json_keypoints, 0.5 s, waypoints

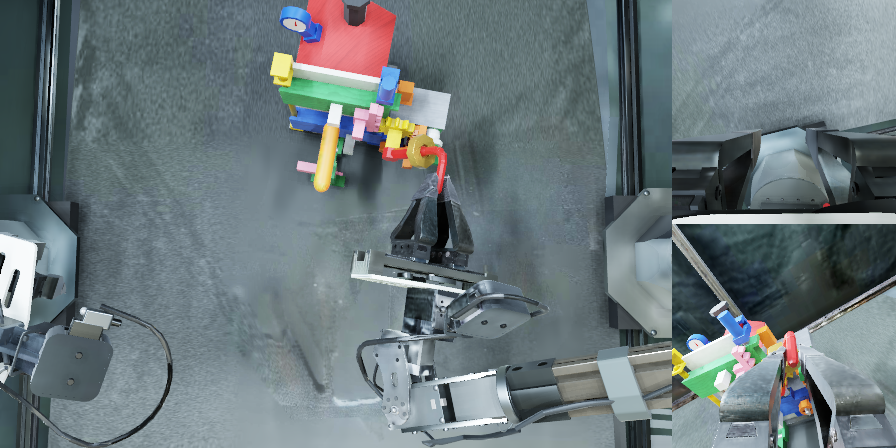R 79 -101 226, 98 -17 -6, -18 -88 -44, 8. L -42 292 220, 1 0 -100, -96 28 -1, 33. Camera 2 -2 719, 8 1 -100, -1 -100 -1
{"right": {"points": [-39.3, -81.3, 233.5, 81.3, -88.9, 232.7, 76.3, -113.8, 220.3]}, "left": {"points": [-42.7, 292.7, 339.7, -67.3, 299.7, 219.5, -16.4, 285.1, 219.9]}}

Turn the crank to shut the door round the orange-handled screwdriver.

{"right": {"points": [-37.8, -70.7, 239.5, 82.6, -79.2, 236.5, 77.9, -102.7, 227.0]}, "left": {"points": [-42.6, 293.0, 339.7, -67.6, 300.0, 219.5, -15.9, 285.1, 219.9]}}
